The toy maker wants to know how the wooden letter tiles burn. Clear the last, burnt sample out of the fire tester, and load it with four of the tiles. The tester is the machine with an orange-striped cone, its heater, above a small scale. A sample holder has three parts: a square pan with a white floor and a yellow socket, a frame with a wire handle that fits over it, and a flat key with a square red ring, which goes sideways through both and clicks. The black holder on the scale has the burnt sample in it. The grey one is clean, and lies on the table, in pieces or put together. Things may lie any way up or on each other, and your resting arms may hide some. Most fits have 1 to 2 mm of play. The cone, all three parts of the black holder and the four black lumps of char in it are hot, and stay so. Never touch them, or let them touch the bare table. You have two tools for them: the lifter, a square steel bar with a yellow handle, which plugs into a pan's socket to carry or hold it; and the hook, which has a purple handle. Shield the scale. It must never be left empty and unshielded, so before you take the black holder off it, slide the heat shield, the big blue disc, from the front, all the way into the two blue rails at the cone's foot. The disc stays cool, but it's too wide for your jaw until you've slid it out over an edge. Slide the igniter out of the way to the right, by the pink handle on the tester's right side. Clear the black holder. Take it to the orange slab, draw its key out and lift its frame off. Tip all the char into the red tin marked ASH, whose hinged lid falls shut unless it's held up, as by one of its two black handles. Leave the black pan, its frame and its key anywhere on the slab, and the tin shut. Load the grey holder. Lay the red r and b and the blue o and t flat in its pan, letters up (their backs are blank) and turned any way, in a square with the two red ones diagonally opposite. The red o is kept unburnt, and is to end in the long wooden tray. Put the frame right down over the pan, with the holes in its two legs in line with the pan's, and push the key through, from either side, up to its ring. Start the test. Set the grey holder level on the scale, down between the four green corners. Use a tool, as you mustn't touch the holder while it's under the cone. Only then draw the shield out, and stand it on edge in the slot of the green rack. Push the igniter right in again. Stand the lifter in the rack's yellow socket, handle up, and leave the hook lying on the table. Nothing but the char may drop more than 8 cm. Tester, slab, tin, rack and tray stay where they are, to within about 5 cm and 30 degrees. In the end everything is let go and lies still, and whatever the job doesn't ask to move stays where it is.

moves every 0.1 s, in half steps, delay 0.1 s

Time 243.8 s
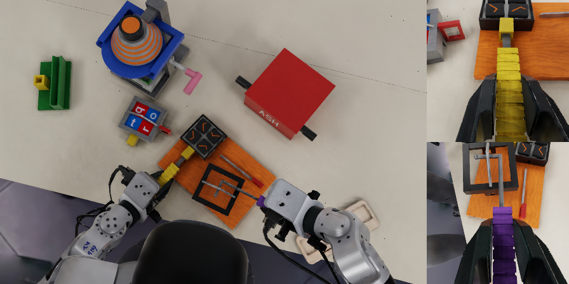C576 R519703271439573532549504587018e565667218 L476723288555550567577502436020e425692223

R502516497
R502520497
R503524495
R503526495
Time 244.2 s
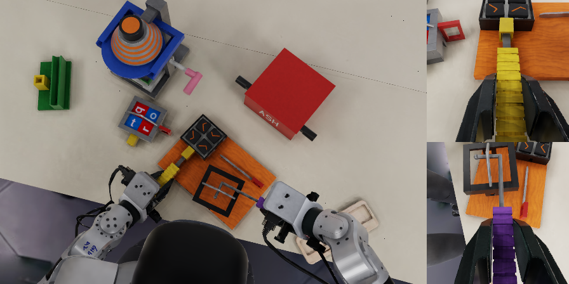C576 R519705270439573532549502587018e565667217 L476723288555550567577502436020e425692223

R503520495
R501514494
R501512494
R501510494
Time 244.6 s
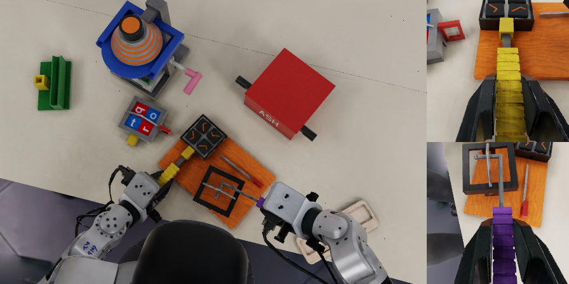C576 R520707271439573532549502587018e565668217 L476723288555550567577502436020e425692223

R501510494
R501510494
R500508496
R499504497
hold
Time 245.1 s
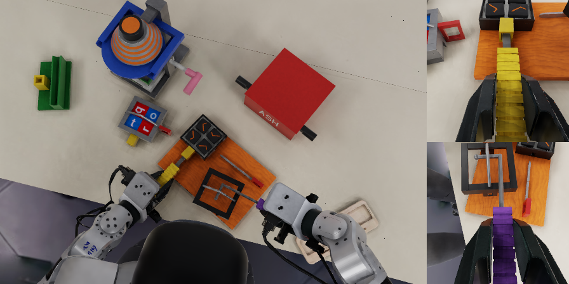C576 R520708270439573532549504587018e564668216 L476723288555550567577502436020e425692223

hold
hold
R502506501
R504512505
R505516508
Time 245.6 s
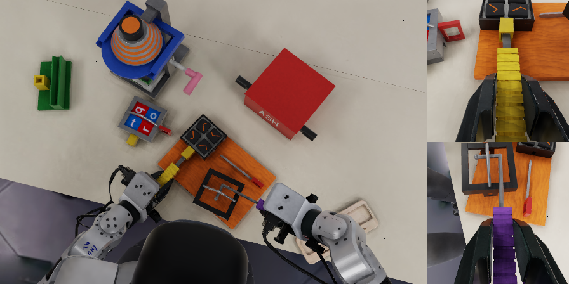C576 R520708270439573531550504587018e564668216 L476723288555550567577502436020e425692223

R504516509
R503516506
R501514505
R501512503
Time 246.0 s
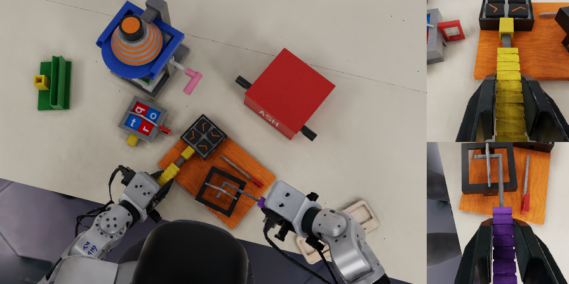C576 R521712271440573532550504586018e564670217 L476723288555550567577502436020e425692223

R501512503
R501512503
R499512502
R499508502
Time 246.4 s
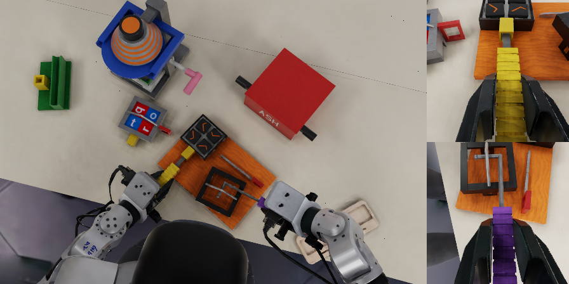C576 R521714271440573532550504586018e564671217 L476723288555550567577502436020e425692223

hold
hold
hold
R499496502
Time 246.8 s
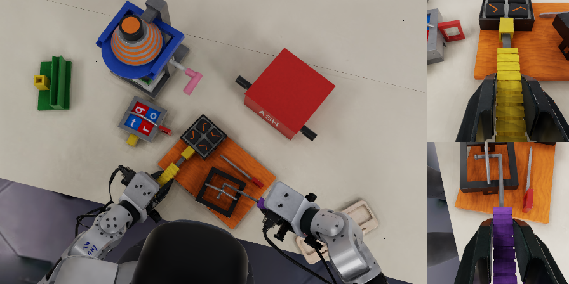C576 R521715271440573531550504586018e564671217 L476723288555550567577502436020e425692223

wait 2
R501498505
R506498510
R510500518
R516504521
R516504524
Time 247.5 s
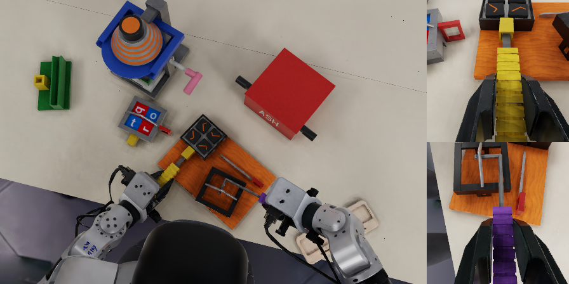C576 R522714274440573532550503587018e564672219 L476723288555550567577502436020e425692223

R518506525
R516492521
R515482518
R522462513497506501490
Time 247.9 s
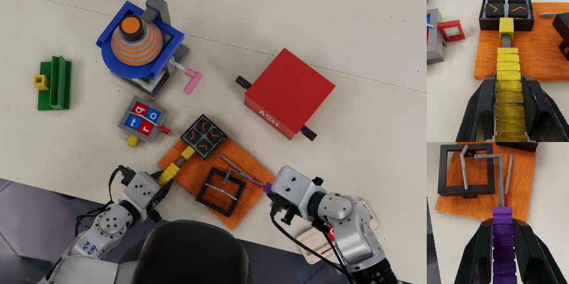C576 R524713279439573532549502587018e564672222 L476723288555550567577502436020e425692223

R535448516499514502490
R553448517500526504490
R567458521503534506490
R561470519504530505490
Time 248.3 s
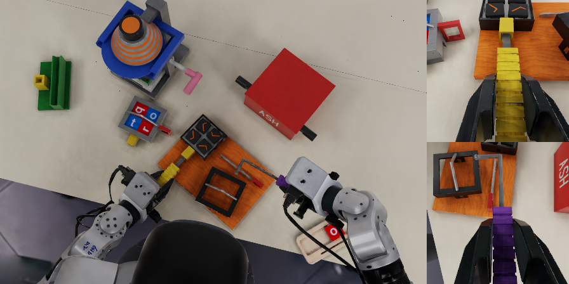C576 R530706281442573537557503582018e565669222 L476723288555550567577502436020e425692223

R565470524507532504490
R570468527510534503490
R562476520505530503490
R566486522505532503490
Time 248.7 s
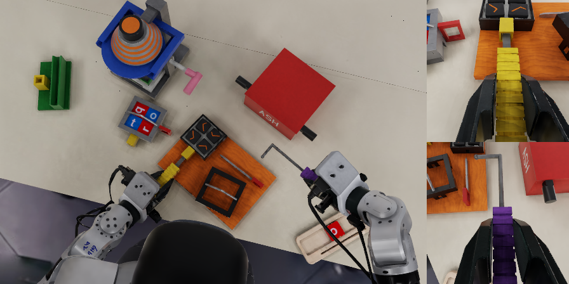C576 R541703285449570550571503570018e565667219 L476723288555550567577502436020e425692223

R573496522507536504490
R562500518505530503490
R563512519505528503490
R566524522506530501490
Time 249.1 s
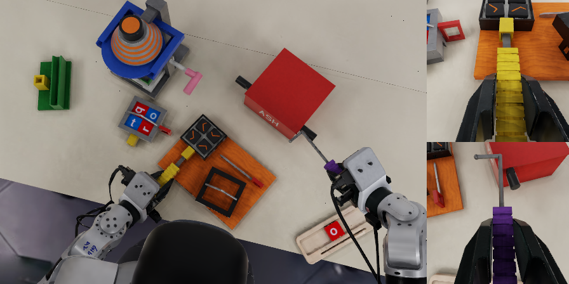C576 R551703288457567560583503556018e565669218 L476723288555550567577502436020e425692223

R565528520505530503490
R564538517504530500490
R565542520504530500490
R569550520504530500490
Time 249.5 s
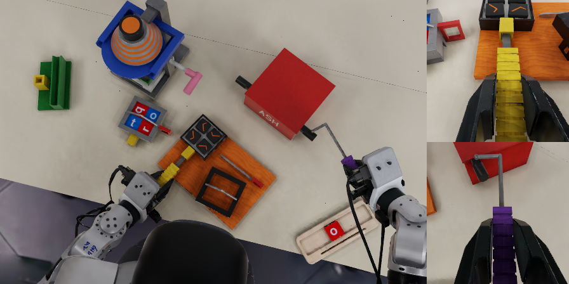C576 R561708291466564568591504541018e564673219 L476723288555550567577502436020e425692223

R566552518504528500490
R560548512503526499490
R551540512503522499490
R543530509503518499490
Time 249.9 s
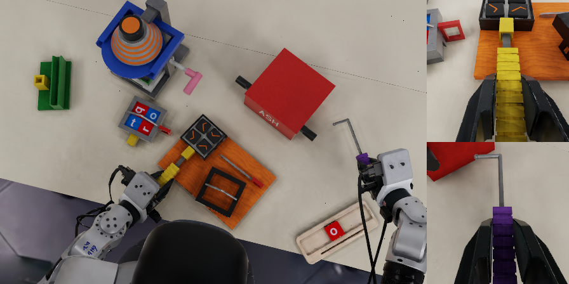C576 R571718295477562575597505525018e562679222 L476723288555550567577502436020e425692223

R534522506503514499490
R521520503501508498490
R511518502
R506518501
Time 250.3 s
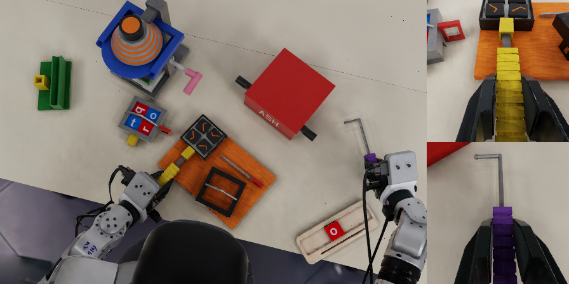C576 R576723296483562577598505518018e561682224 L476723288555550567577502436020e425692223

R506514501
R505512503
R503508502
R502508501
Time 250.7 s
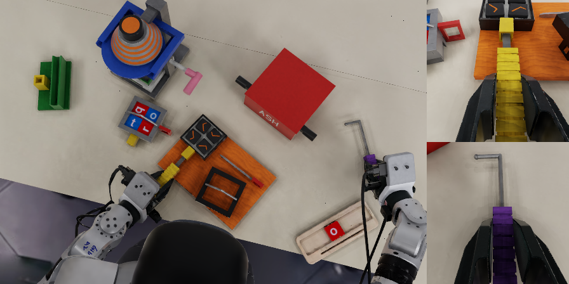C576 R577726296484562577598504517018e560684225 L476723288555550567577502436020e425692223

R502510501
R501506503
hold
hold
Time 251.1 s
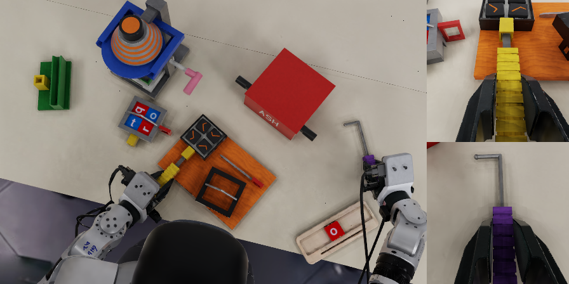C576 R577727296484561577598504517018e559684226 L476723288555550567577502436020e425692223

hold
R500500500499500502517
R500500500499502502517
R500500500500502500512
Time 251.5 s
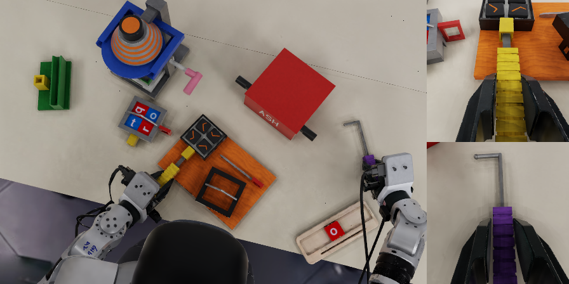C576 R577727296484562577598504517027e559684226 L476723288555550567577502436020e425692223

hold
hold
hold
hold
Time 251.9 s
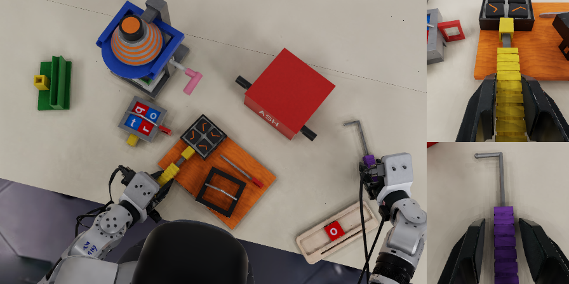C576 R577727296484562577598504517033e560684225 L476723288555550567577502436020e425692223

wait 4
R502474489
R502448480
R484434484502488492500
R464432498507476483500
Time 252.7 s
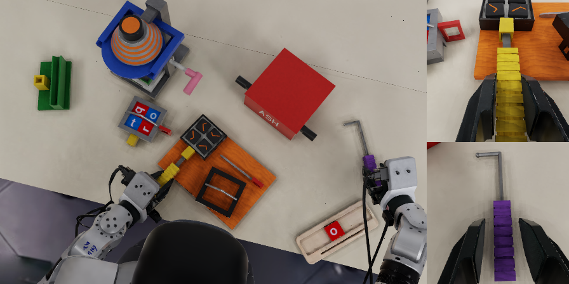C576 R577723293485563576598503518033e561682222 L476723288555550567577502436020e425692223

R449450507511468477500
R445464511512466475500
R445472514513464470500
R446476512512464468500
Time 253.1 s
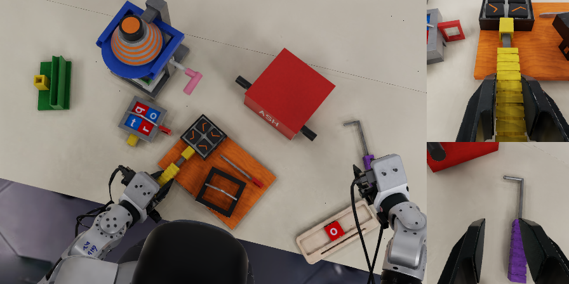C576 R569716294478561576593490535033e562679218 L476723288555550567577502436020e425692223

R446482510511464469500
R446482510511464469500
R447482511511464469500
R446484510509464468500
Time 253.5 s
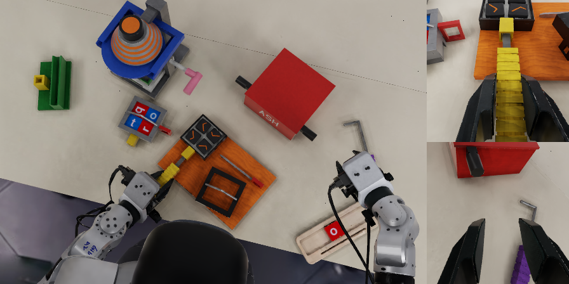C576 R559712296472560575580472553033e562677217 L476723288555550567577502436020e425692223

R447484511510466471500
R454486510509470473500
R465490507508478479500
R479500513504486486500
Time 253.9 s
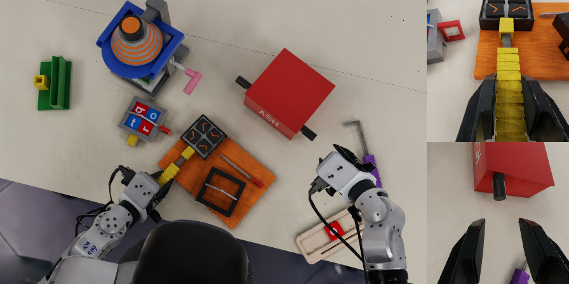C576 R551710297467560573563457565033e563676219 L476723288555550567577502436020e425692223

R486506515502492492500
R493510517
R497516512
R497512512
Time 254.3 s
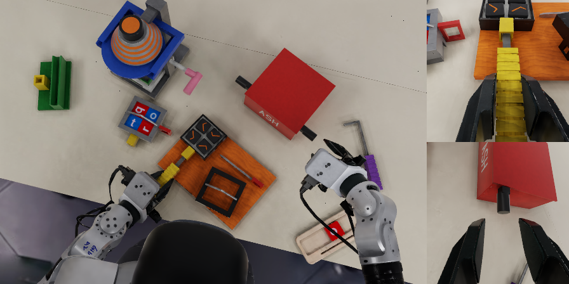C576 R547710300465561572557453567033e563676221 L476723288555550567577502436020e425692223

R500512512499500497500
R499512513
R501508510
R501504505
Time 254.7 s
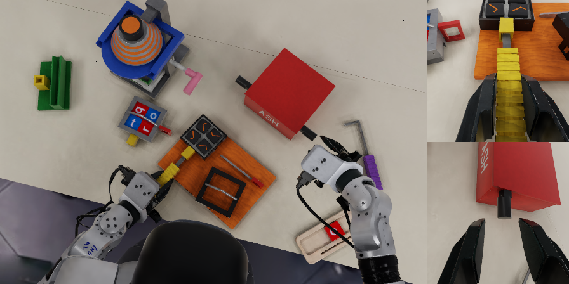C576 R546712302465561571556452568033e563678223 L476723288555550567577502436020e425692223

R503502502
R503500502
R503500502
hold
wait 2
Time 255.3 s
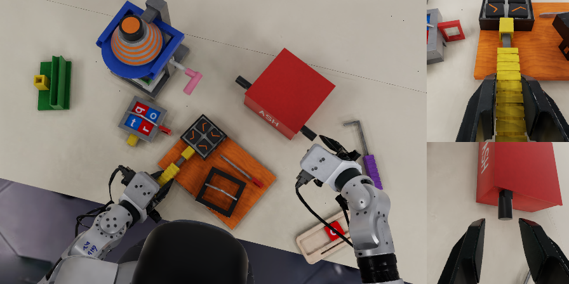C576 R546713302466561571556452568033e562678224 L476723288555550567577502436020e425692223

hold
hold
R498506508
R497512517501500498500
R497516521
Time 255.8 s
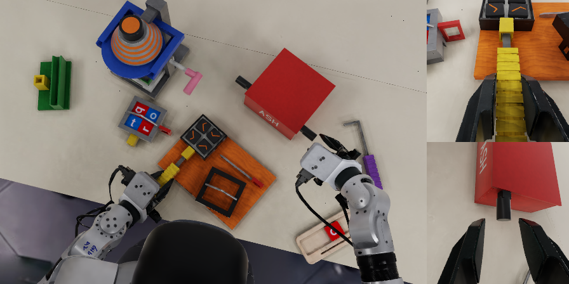C576 R546713303466561572556452567033e562679225 L476723288555550567577502436020e425692223

R498520520
R496518519499500497500
R496518519
R497512512
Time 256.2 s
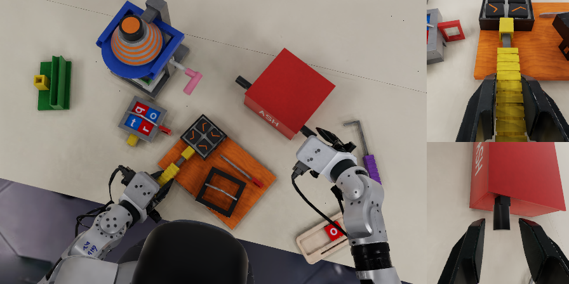C576 R545716307466561572556452567033e561681228 L476723288555550567577502436020e425692223

R500508504
R500502500501500498475
R499500502503500499475
R497500501503500499486
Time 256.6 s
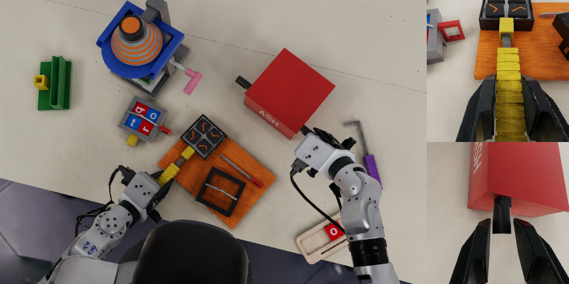C576 R545717308467562572556451567020e560682230 L476723288555550567577502436020e425692223

R497498501502500501492
R497498501502500501492
R497498501500500500492
R499484502
R499468502
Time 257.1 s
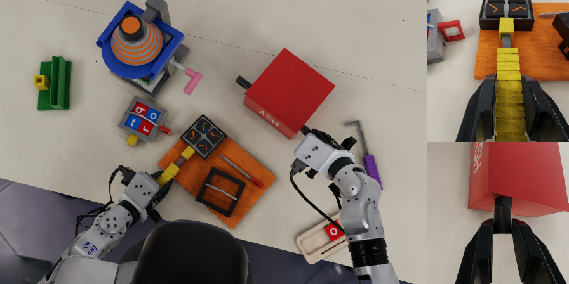C576 R545717308468562572556451567017e561682230 L476723288555550567577502436020e425692223

R502450504
R505438508
R509436512
R511436516
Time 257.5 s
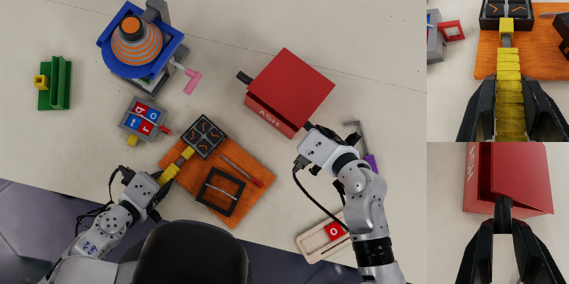C576 R546710309468562571555451568017e562679231 L476723288555550567577502436020e425692223

R516438521
R519442523
R524448526
R526452527
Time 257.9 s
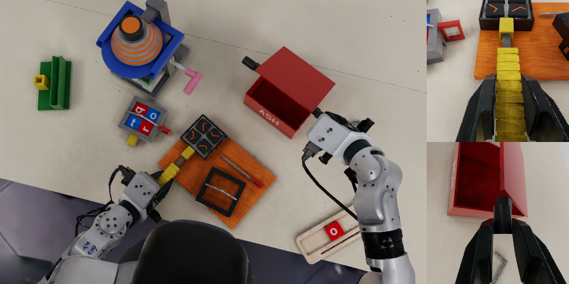C576 R548700313468562572555450567017e563675235 L476723288555550567577502436020e425692223

R528460531
R532464533
R528472531
R524482523
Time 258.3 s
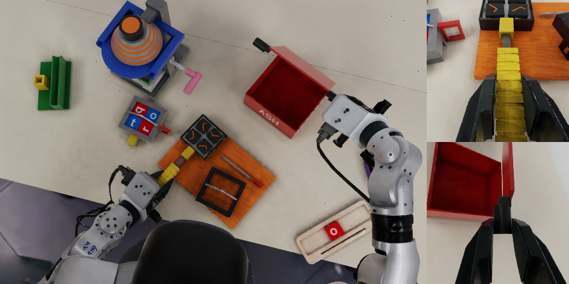C576 R553692318468561572555450567017e562671241 L476723288555550567577502436020e425692223

R519490516
R513494510
R511496509
R510494511
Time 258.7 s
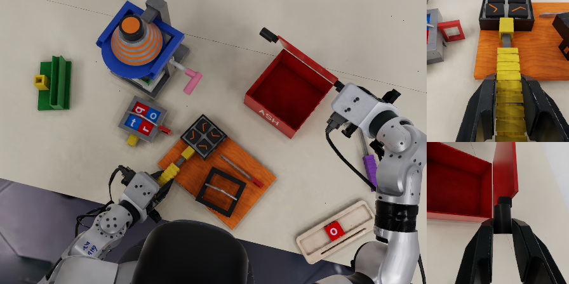C576 R556690322467561572555450567017e561670245 L476723288555550567577502436020e425692223

R512494512
R512494512
R509496508
R505498503
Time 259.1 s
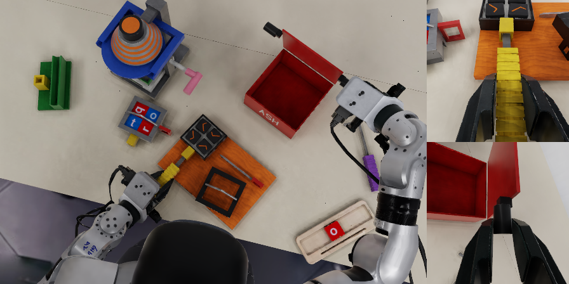C576 R557689324467561572555450567017e560669247 L476723288555550567577502436020e425692223

hold
hold
hold
L499492502501502498490
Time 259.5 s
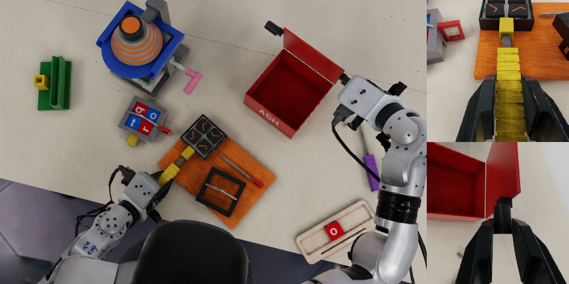C576 R558689324467561572555450567017e560669248 L476723288555550567577502436020e425692223

L499484502504502498490
L498476503505502496490
L502470504507502492490
L502470504507504492490
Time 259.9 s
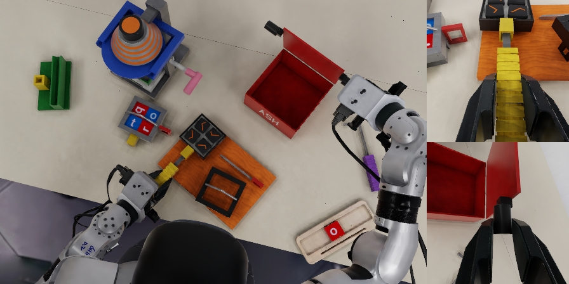C576 R558689324467561572555451567017e560669248 L475722288555549567576503435020e424691223

L502468504507504492490
L504476505506504494490
L504482505503502495490
L502490504
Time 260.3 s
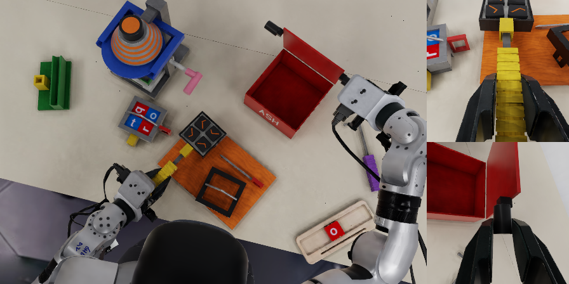C576 R558689324467561572555451567017e560669248 L475718288558547567575503434020e423690223

L502492501
L503492502
L503492502
L503494502
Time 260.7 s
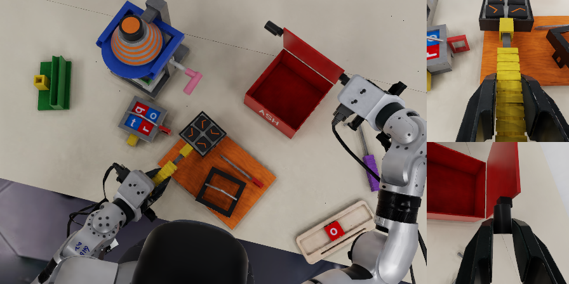C576 R558689324467561572555451567017e560669248 L475718288558547567575502434020e423690223

L501496503
L501496503
hold
hold
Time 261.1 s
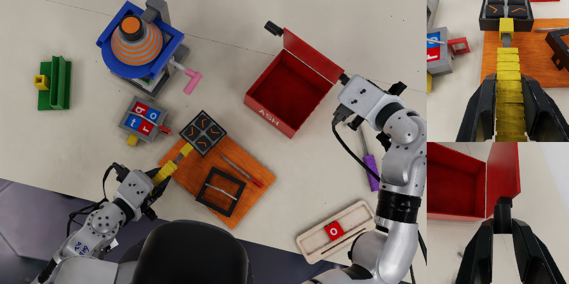C576 R558689324467561572555451567017e560669248 L475717289558546567575502434020e423690224

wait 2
L504484521500514500490
L506466541500530500490
L506458552497536501490
L502464552494536503490
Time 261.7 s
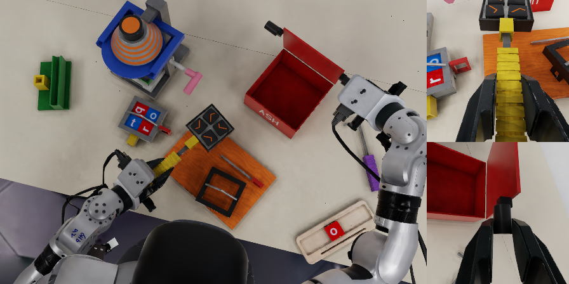C576 R558689324467561572555451567017e560669248 L477712293567544560565503425020e421690231

L510464550492530505490
L516464551492524505490
L529468545492516505490
L536472542491510507490
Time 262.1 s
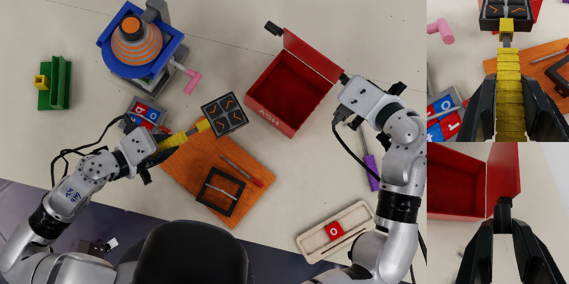C576 R558689324467561572555451567017e560669248 L482704302577545545549504413020e420688249

L542476534490506508490
L542476534489502510490
L544482535491500511490
L545486538491498511490
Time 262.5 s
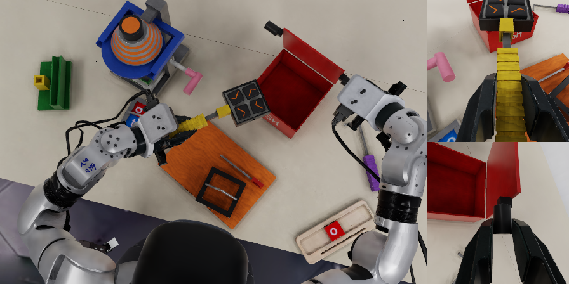C576 R558689324467561572555451567017e560669248 L491698308579549538542503409020e427686264

L545492538492494514490
L546494536491492516490
L524500526494494510490
L521500524494494510490
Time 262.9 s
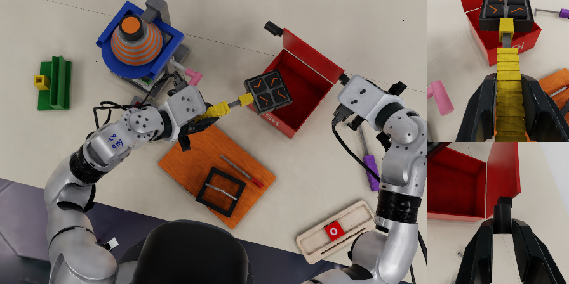C576 R558689324467561572555451568017e560669248 L501695312575555536541502409020e437684275

L521496527497492510490
L529490529498492508490
L514496524499492506490e518476520
L510496522500494507490e512476519
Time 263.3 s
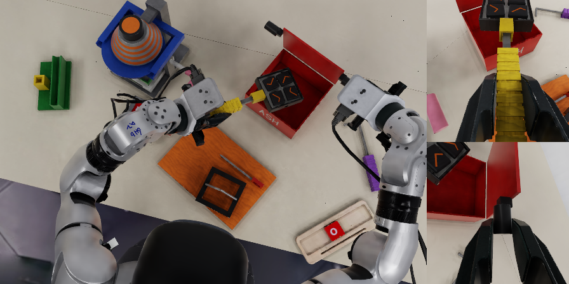C576 R558689324467561572555451568017e560669248 L506696315572560535542501409020e443681279

L515490518
L521486515499498502490
L515488518
L513488517501496503490
